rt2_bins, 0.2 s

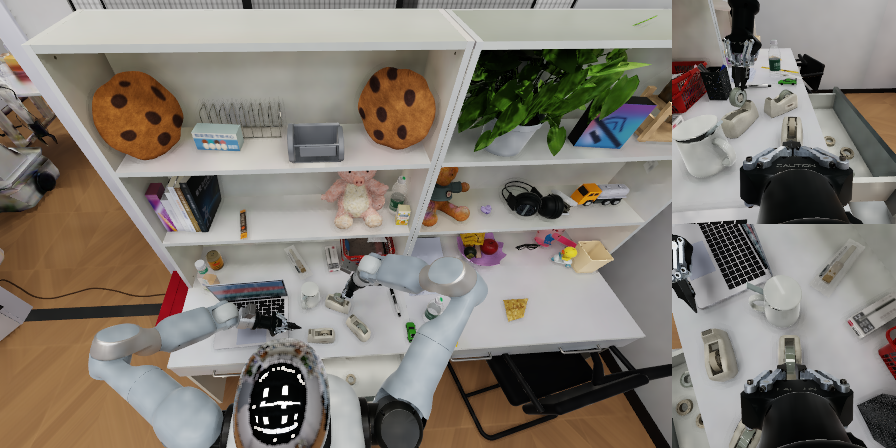R 514 -136 109, 14 32 -94, 91 -40 0, 15. L 392 40 88, 0 -88 -47, -100 0 0, 0. Camera -108 -64 1288, 65 -4 -75, -4 -100 2

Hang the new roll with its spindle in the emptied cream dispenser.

0 128 128 126 127 128 129 255 128 128 128 128 128 128 255
